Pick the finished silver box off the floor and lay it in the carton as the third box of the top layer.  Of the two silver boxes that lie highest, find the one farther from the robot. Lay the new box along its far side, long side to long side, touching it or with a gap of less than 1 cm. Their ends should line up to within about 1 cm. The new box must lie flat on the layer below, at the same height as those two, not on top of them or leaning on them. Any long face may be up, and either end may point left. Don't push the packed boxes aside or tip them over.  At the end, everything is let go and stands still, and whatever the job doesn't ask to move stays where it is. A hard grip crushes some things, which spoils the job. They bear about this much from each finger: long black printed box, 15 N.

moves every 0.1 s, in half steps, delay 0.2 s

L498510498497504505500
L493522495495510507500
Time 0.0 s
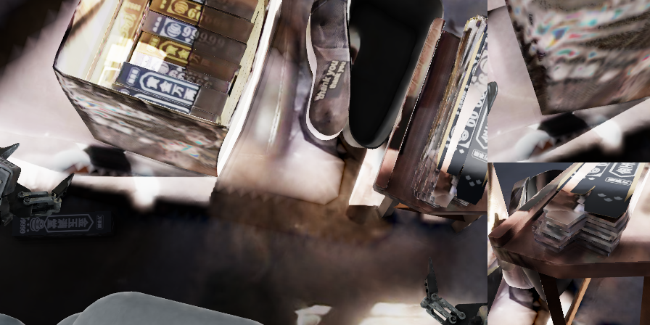C576 R589772284495528596600502504102e553717136 L429772322538558572588499453101e395725179

L486548491489520517500
L475570487483528526500e400454556
L472584484480534529493e386444575
L469592480479536532493
L469594480477536534491
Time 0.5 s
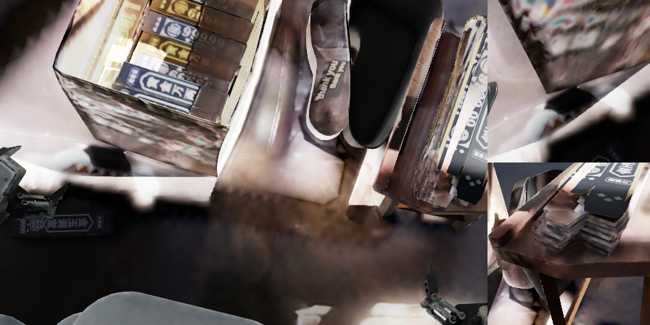C576 R589772284495528596600502504102e553717136 L425784320540571558576509436100e381720189

L469592482479538534494
L469592482479538532493
L467592483479536532495
L467590483479536534493e445452638
L467590481477538534495e457450652
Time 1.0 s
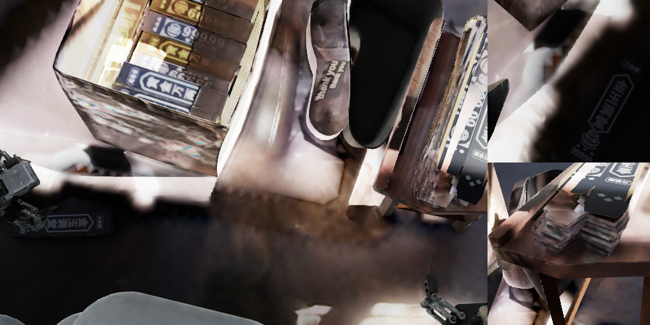C576 R589772284495528596600502504102e553717136 L418807316531590530547514413088e362709216

L465590481477538534493
L463590484479536534495
L468578487482532529495
L475566489485528524500
L487542499491516516500
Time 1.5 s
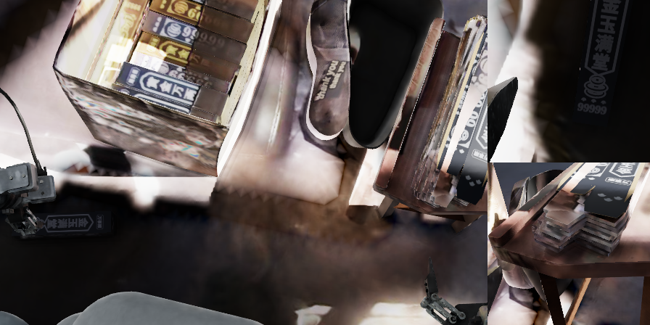C576 R589772284495528596600502504102e553717136 L410829311509599506512505401079e356704246

L496526499494508510500
L497512503497504505500
L498504500
hold
hold
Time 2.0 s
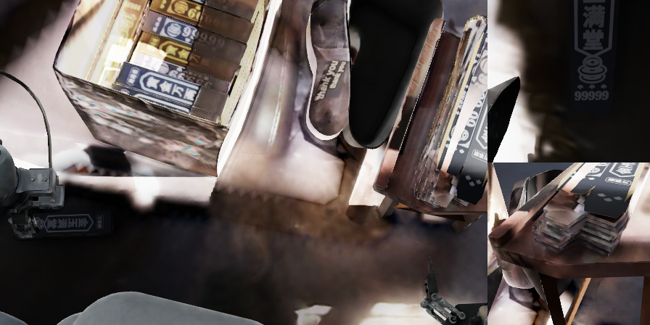C576 R589772284495528596600502504102e553717136 L408835310501600501503501400078e359712251

hold
L505516497500500500495
L511530495500500500495
L524556486500498498493
L530576487500498500493
L523578484500500500493
L515570493500500500494
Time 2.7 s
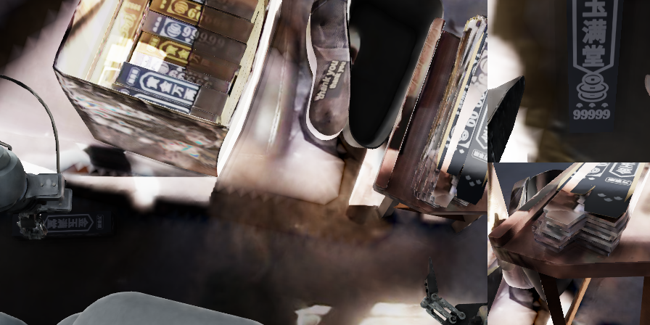C576 R589772284495528596600502504102e553717136 L412845309501600501503501400070e362720250

L502556500e528548487
L500546500e525540486
L498530498500498498493
L496520499500498500495
L498508500500498500493
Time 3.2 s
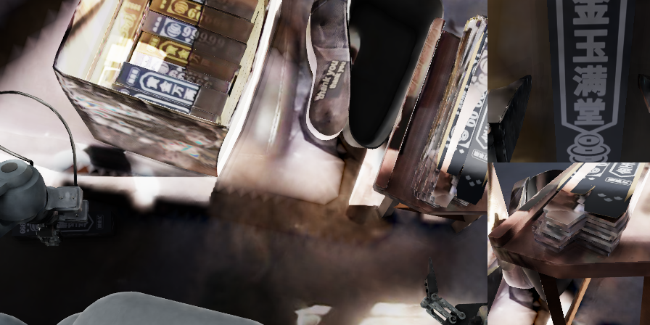C576 R589772284495528596600502504102e553717136 L414858308501600501503501400063e368731248

L500504500500500500493
L500500500500500500493
L500500500500500500493
L502500500500500500493
L502500502500500500493
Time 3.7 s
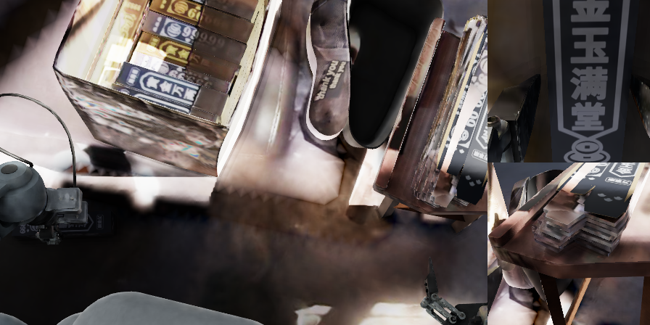C576 R589772284495528596600502504102e553717136 L414859308501600501504501400052e369732247

L502500500500500500493
L500500500500500500493
L500500500500500500493
L500500500500500500494
hold
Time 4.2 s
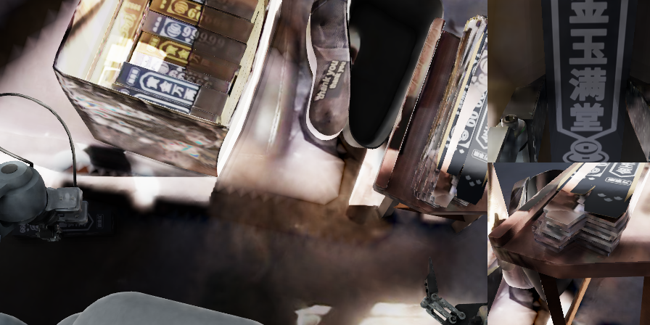C576 R589772284495528596600502504102e553717136 L414859308501600501504501400042e369732247

hold
hold
L500500500500500500506
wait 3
L500488500
L500474500
L505438503
L509410504500502500500
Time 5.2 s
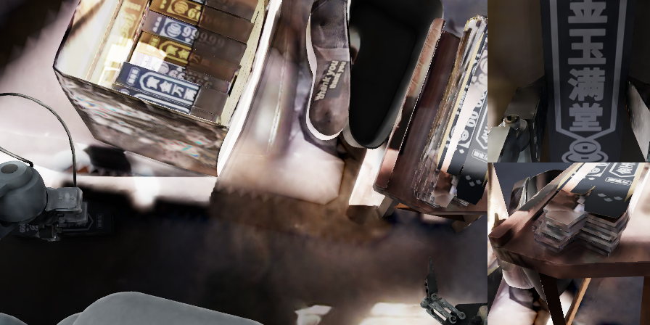C576 R589772284495528596600502504102e553717136 L414857308501600501504501400042e368729248

L524386515502508498500
L537378520502512498500e478456509
L549372528502514500500e488468517
L556372530502516498500
L558370538503518497500
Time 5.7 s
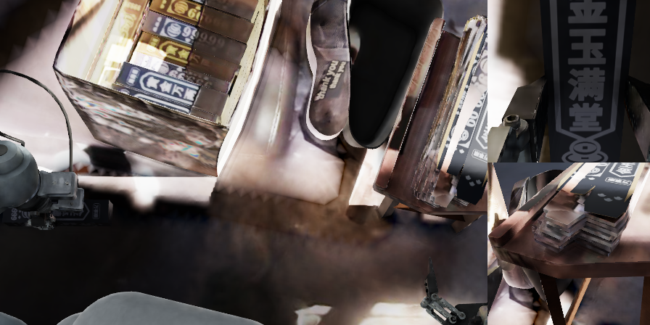C576 R589772284495528596600502504102e553717136 L419830310500600500498500400042e362719251

L556370540504516499500
L558370538504516499500
L556372538504518499500
L554372539504518499500
L556370538504516499500e504418589
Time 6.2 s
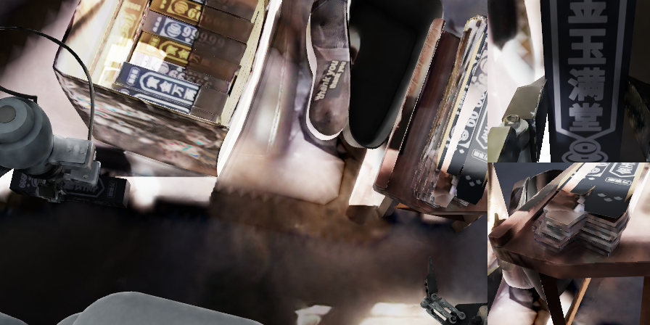C576 R589772284495528596600502504102e553717136 L432799317500600499484500401042e362711263

L549386542504516499500
L530422534502510502500
L534414539502510502500
L545408562503510503500
L558402583505512503500e551394599
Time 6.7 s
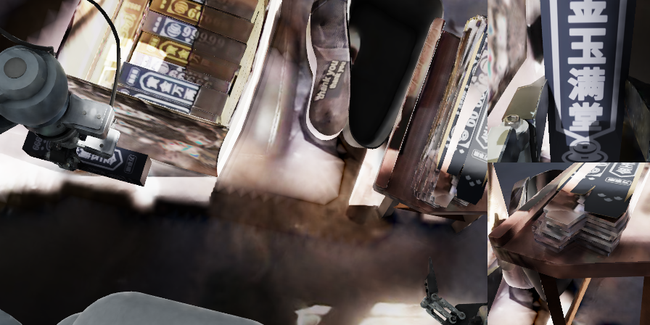C576 R589772284495528596600502504102e553717136 L444775324503600499472500404042e365696281

L552422593505510503500e558410591
L540444595505506503500e556434573
L523474566
L513490540500500502500
L504498518
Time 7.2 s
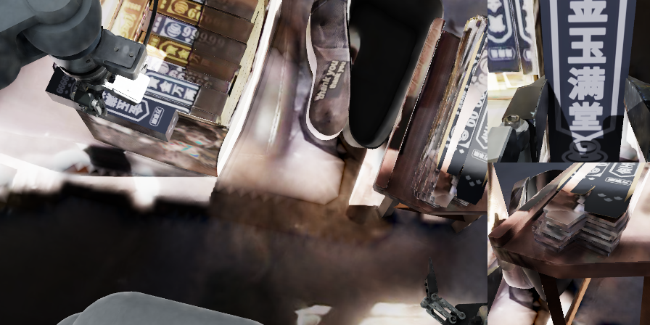C576 R589772284495528596600502504102e553717136 L456760341502600501465501406042e375680297

L502498508e503488503
Le500488500
hold
hold
hold
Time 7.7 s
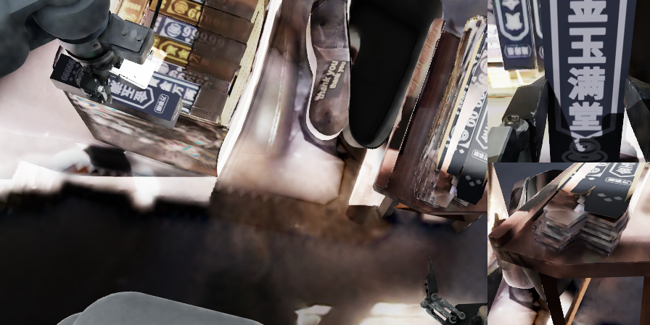C576 R589772284495528596600502504102e553717136 L456760343501600500465501406042e378678301

hold
L507500513
L514500524
L527500555
L539500579500496500500e558474548
L546510594500494500500e572474555
L542516603502494502500
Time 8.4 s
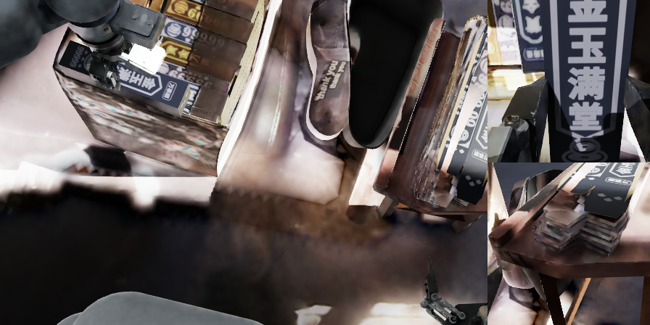C576 R589772284495528596600502504102e553717136 L463760352502600500465500406042e385677307

L539544588500494500500
L535568572
L524590544e554520531
L518596525e544522523
L505598511
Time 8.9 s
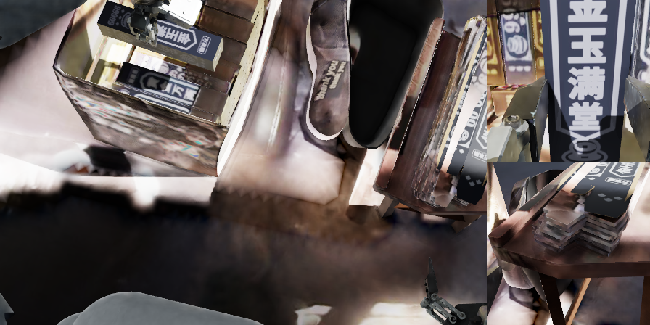C576 R589772284495528596600502504102e553717136 L474771372503600501467502406042e401679318

L508596506
L508584498
L505572495
L503556493
L505548493
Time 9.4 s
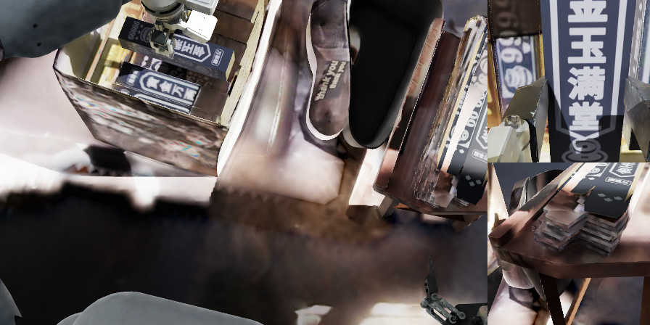C576 R589772284495528596600502504102e553717136 L476792374502600501468501405042e409686321

L503532495
L501520496
L498510498
L500504498
hold
